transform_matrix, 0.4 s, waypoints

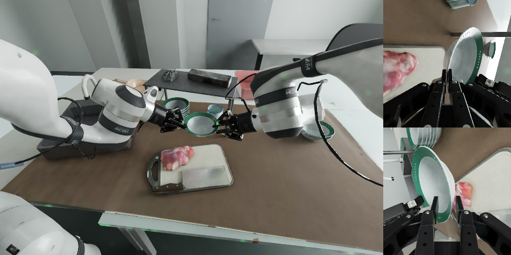R 447 -31 178, 35 74 -58, -24 -52 -82, 30. L 450 110 177, 34 -67 -66, 23 -62 75, 6. Camera -73 3 623, 75 11 -65, 12 -99 -2
right matrix: 0.905 -0.245 0.348 0.447 -0.425 -0.522 0.739 -0.031 0.001 -0.817 -0.577 0.178; gripper: 0.030
left matrix: 0.910 0.231 0.345 0.450 0.411 -0.620 -0.669 0.110 0.059 0.750 -0.659 0.177; gripper: 0.006

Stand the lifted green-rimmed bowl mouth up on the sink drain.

right matrix: 0.894 -0.267 0.359 0.444 -0.447 -0.528 0.722 -0.088 -0.004 -0.806 -0.591 0.190
left matrix: 0.821 0.344 0.457 0.470 0.570 -0.549 -0.612 0.254 0.040 0.762 -0.646 0.172; gripper: 0.000
